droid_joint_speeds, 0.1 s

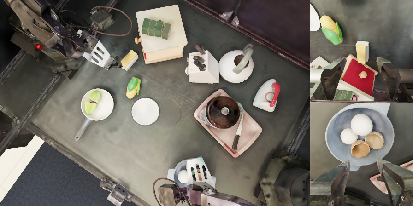R joints 27 6 26 -2 64 -16, -134 -182 85, 10 -9 -99, 72 70 1, 47. L joints -13 -32 65 37 49 -117, 42 264 91, 35 -32 -88, 18 94 -27, 62. Camera -101 1 726, 14 9 -99, 53 -84 0

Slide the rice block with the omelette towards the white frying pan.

[-0.01, -0.15, -0.18, 0.00, 0.36, -0.01, 0.26, 0.00, 0.00, 0.00, 0.00, 0.00, 0.00, 0.01]
